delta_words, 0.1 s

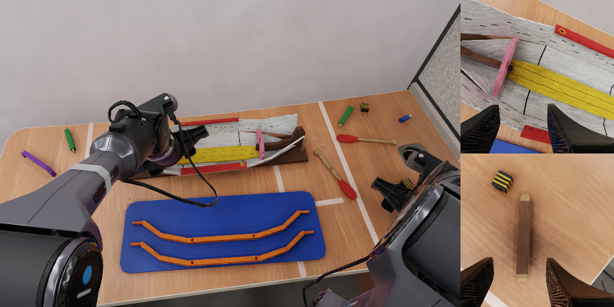R 352 602 261, 23 94 24, 74 -1 -67, 50. L -117 554 368, 2 91 41, 88 -21 43, 44. Camera 646, 0 83 56, 100 0 0

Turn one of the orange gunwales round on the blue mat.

R right 2 away 1 tipaway 1 cw 1 open 1 L right 36 down 7 near 45 tipnear 7 ccw 18 tipright 11 open 1
